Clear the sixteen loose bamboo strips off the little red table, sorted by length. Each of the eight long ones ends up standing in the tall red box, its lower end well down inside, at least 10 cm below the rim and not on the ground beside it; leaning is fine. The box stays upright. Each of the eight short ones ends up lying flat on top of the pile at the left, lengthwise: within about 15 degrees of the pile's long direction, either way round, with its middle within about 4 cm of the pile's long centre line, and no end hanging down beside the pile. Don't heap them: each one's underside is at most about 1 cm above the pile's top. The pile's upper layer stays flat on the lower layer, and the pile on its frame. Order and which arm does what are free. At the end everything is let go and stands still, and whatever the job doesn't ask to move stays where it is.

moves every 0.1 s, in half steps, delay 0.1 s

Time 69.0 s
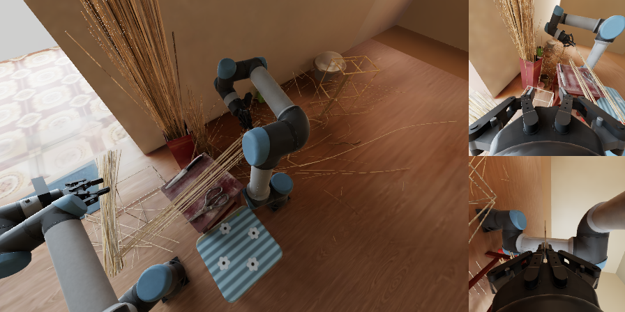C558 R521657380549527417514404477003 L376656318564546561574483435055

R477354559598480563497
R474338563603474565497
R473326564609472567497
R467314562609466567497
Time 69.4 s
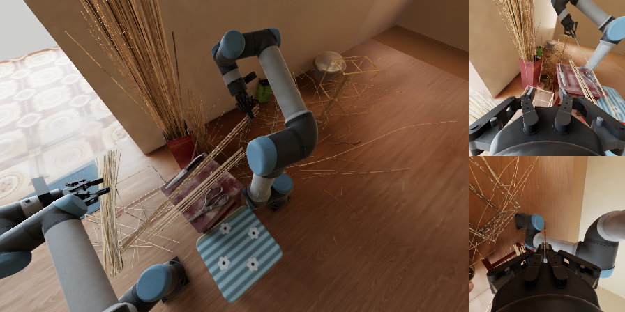C558 R519642387543566438538425446003 L376656318565546561574483435055

R465306560610464564497
R460294558609458563497
R454286556610456560497
R447276550608452556497
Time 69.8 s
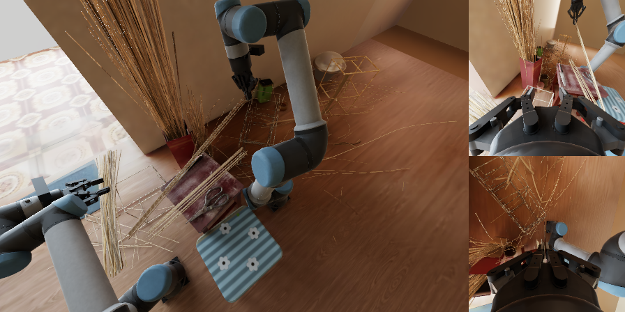C558 R514617396523596486565474428003 L376656318565546561574483435055

R443268546609448554497
R436260538607444548497
R432256533606442544497
R423254524603440539497
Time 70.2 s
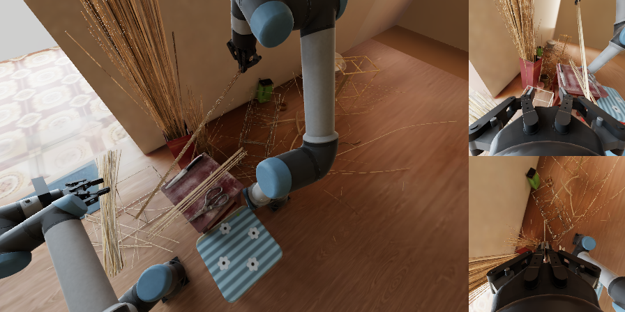C558 R507591402498594533579522443003 L376656318565546561574483435055

R418254517602438535497
R412256507599436530497
R409256500599436523497
R401260487597434520497
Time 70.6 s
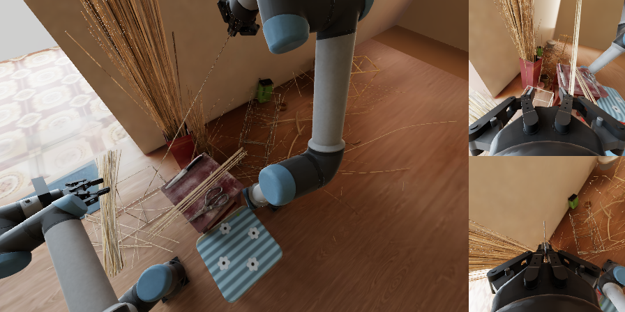C558 R499565405475574562583549475003 L376656318565546561574483435055

R397264478598432515497
R389270464599428508497
R385278453599426504497
R383294434601424498497
